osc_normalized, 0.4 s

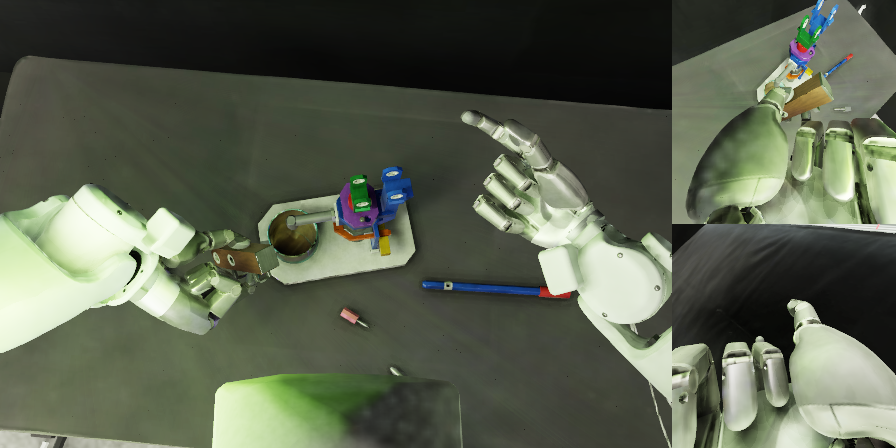R 472 -157 386, 33 75 57, -48 -39 79, 63, tips -58 -53 202, -57 -130 201, -29 -73 101, -9 -77 96, 10 -85 87. L 380 110 215, 50 -77 -41, -83 -29 -48, 26, tips -44 79 195, -45 114 195, -23 80 98, -2 81 92, 15 86 84. Camera 175 2 1053, 28 0 -96, 0 -100 0

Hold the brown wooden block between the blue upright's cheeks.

[0.058, 0.186, 0.090, -0.489, -0.646, 0.078, -0.23, 0.006, -0.017, -0.001, 0.008, 0.019, 0.000, 0.000, 0.000, 0.000, 0.000, 0.000, 0.000, 0.000, 0.000, 0.000, 0.003, -0.017, 0.010, -0.026, 0.003, 0.003, 1.00, 0.000, 0.000, 0.000, 0.000, 0.000, 0.000, 0.000, 0.000, 0.000, 0.000, 0.000, 0.000, 0.000, 0.000, 0.000]
